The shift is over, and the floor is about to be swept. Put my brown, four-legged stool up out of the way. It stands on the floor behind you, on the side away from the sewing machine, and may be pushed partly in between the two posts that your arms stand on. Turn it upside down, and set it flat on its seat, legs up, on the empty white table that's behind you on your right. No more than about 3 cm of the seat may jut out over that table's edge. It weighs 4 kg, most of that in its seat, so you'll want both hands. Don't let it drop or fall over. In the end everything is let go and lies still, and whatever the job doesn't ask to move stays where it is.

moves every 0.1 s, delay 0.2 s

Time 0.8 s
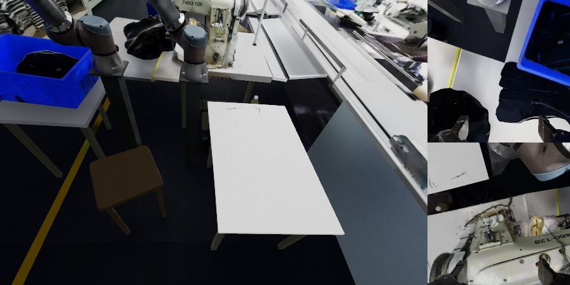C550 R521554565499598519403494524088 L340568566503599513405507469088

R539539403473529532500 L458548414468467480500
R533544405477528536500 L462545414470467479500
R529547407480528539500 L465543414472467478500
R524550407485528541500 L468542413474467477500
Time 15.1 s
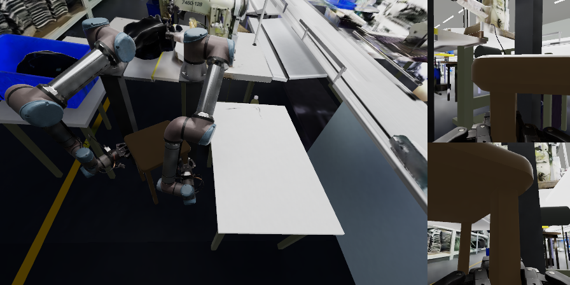C550 R482775443481476595598500520034 L400765451569500572572500431031

R500489496 L500489496498499500490
R500481493499500500490 L500482493
R501467478494499500490 L501469477494498500490
R502456463490498500490 L502458462490497500490
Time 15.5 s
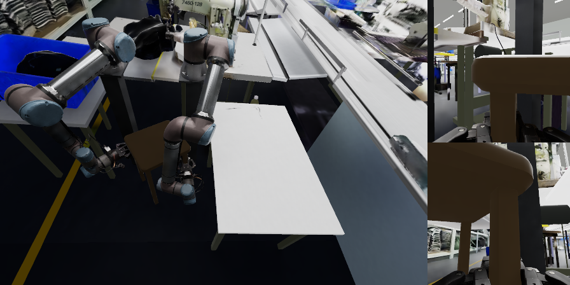C550 R482775443481477595598500520034 L400764451569501572572500431031

R504448442483496500490 L504451439483496500490
R506442425478495500490 L505447421478495500490
R508442412473495500490 L507447407473495500490
R510442404470494500490 L509448399470494500490
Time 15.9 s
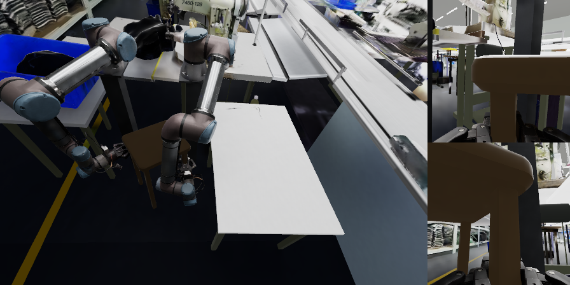C550 R482767436479484597598502521034 L400756443568507573574495432031

R512443399467494500490 L511449394467494500490
R514443396465494500490 L513450392465494500490
R517441396462495500490 L516448392462495500490
R519438396460495500490 L519446394460495500490
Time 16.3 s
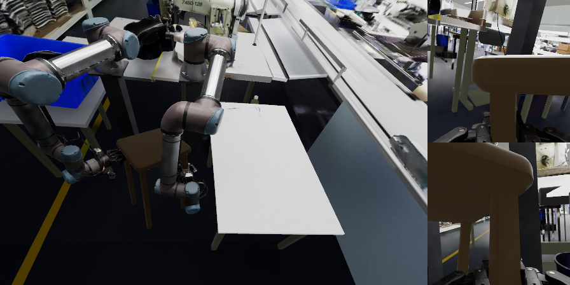C550 R484754414475508596597508525034 L401745419564525572577480439031

R523434400457496500490 L523440400457496500490
R526430405455496501490 L526436405455496500490
R531425414453496501490 L531430415453496501490
R534422422453496501490 L535426424452496501490
